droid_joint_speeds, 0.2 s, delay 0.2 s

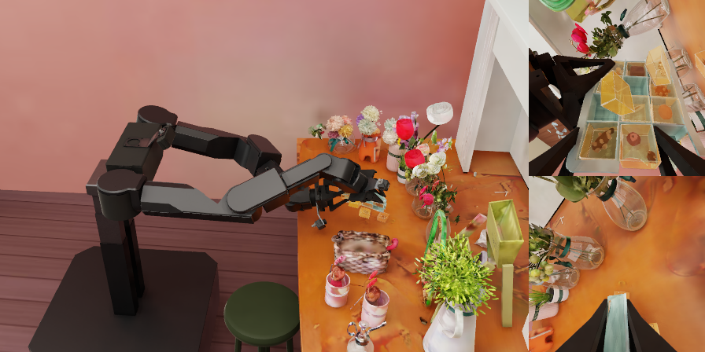R joints -91 3 55 -32 -92 -48 42, 876 -101 137, 73 21 -66, -32 -75 -58, 17. L joints 74 -2 -76 69 -47 -29 -59, 775 -62 121, 97 -1 23, 20 53 -82, 68. Torso joints 220. Base. Camera 647 -1566 1204, -7 82 -56, 100 8 0

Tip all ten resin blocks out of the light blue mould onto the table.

[0.18, 0.12, -0.49, -0.29, -0.24, -0.04, -0.34, 0.97, 0.24, -0.11, -0.32, 0.09, -0.18, -0.21, 0.26, 0.73, 0.000, 0.000, 0.000, 0.00]
